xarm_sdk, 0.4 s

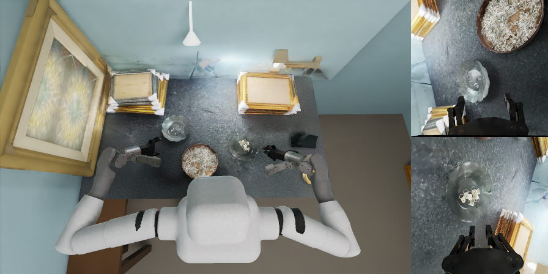R 333 -290 149, 45 54 -71, 65 35 68, 20. L 351 278 198, 38 -55 -74, -77 25 -58, 72. Camera 58 34 1259, 31 0 -95, -2 -100 -1
right.set_servo_cartesian([333.3, -290.0, 148.6, 136.4, -11.0, 129.0])
right.set_gripper_position(230)
left.set_servo_cartesian([350.7, 278.4, 197.9, -141.9, -19.5, -122.5])
left.set_gripper_position(850)

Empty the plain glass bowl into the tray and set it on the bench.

right.set_servo_cartesian([316.6, -288.3, 94.3, 132.3, -4.5, 134.5])
right.set_gripper_position(220)
left.set_servo_cartesian([350.6, 278.4, 197.9, -141.9, -19.5, -122.5])
